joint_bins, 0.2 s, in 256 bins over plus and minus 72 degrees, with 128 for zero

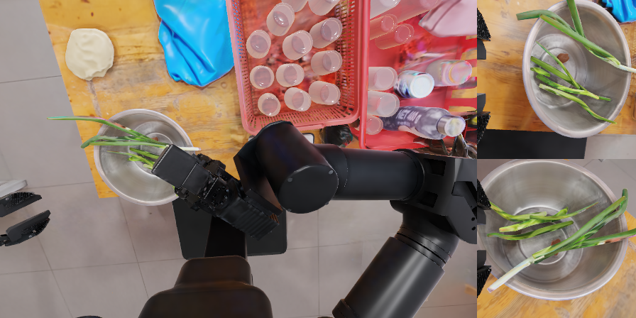R joints -72 -42 67 -124 -156 54 -62, 258 28 218, -5 52 -85, 69 -60 -41, 25. L joints 68 49 76 -129 28 11 -90, 207 393 223, 11 -60 -79, -98 -17 -1, 32. Camera 451 -108 738, -31 4 -95, -9 -100 -1

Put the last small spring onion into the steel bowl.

done
